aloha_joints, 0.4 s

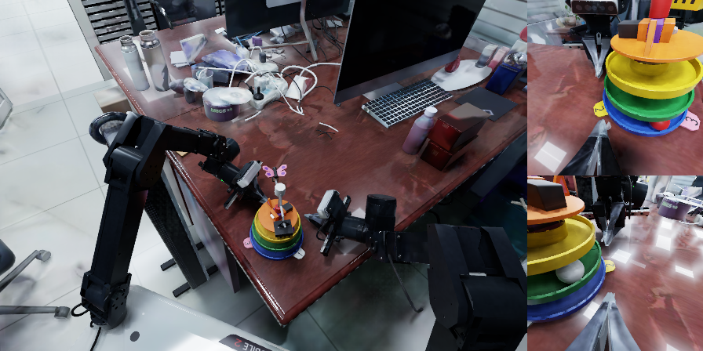R joints 17 117 56 24 -56 -39, 375 -31 25, 16 93 -34, 99 -14 9, 0. L joints -6 128 87 -51 70 106, 382 97 30, -13 -93 -34, -97 20 -17, 0. Camera -43 -61 654, 61 24 -75, 36 -93 0
[-0.109, 2.240, 1.513, -0.889, 1.216, 1.848, 0.00, 0.304, 2.043, 0.972, 0.422, -0.977, -0.673, 0.00]

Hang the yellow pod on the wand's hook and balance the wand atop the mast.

[-0.057, 2.214, 1.458, -1.027, 1.207, 1.853, 0.00, 0.304, 2.043, 0.972, 0.422, -0.977, -0.673, 0.00]
